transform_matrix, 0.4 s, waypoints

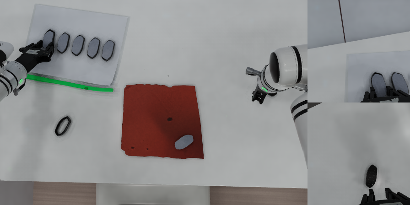R 394 -347 48, 4 -2 -100, -94 34 -4, 27. L 519 260 21, 67 -12 -73, -18 -98 0, 28. Camera 282 -191 843, 9 14 -99, 3 -99 -14
right matrix: -0.344 -0.938 0.037 0.394 -0.939 0.343 -0.018 -0.347 0.004 -0.041 -0.999 0.048; gripper: 0.027
left matrix: 0.722 -0.181 0.668 0.519 -0.134 -0.984 -0.121 0.260 0.679 -0.003 -0.734 0.021; gripper: 0.028

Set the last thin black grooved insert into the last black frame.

right matrix: -0.480 -0.876 0.044 0.398 -0.877 0.480 -0.015 -0.360 -0.008 -0.045 -0.999 0.046; gripper: 0.028
left matrix: 0.722 -0.181 0.668 0.518 -0.134 -0.983 -0.121 0.260 0.679 -0.002 -0.734 0.021; gripper: 0.043
